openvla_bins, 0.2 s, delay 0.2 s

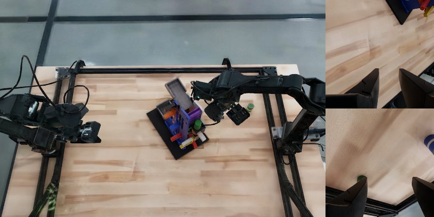R 249 -17 1029, 25 15 95, -59 -76 28, 49. L -217 105 860, 60 42 68, 77 -8 -63, 22. Camera 1041, -1 -43 -90

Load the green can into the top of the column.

141 133 136 137 138 114 159 128 128 128 128 128 128 65
